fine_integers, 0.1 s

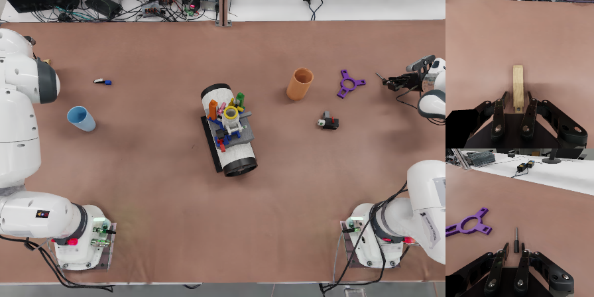R 614 -737 22, 56 33 -76, 51 -86 0, 31. L 676 840 20, 33 3 -94, 9 -100 0, 47. Camera -87 14 1038, 35 0 -94, -1 -100 0
61449,-73715,2155,-26851,-7317,-9964,3059,67577,84049,1988,-30814,-1426,-5185,4683

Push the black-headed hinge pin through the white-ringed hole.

61586,-73839,2121,-26860,-7305,-9987,3016,67687,84027,1868,-30830,-1340,-5217,4702
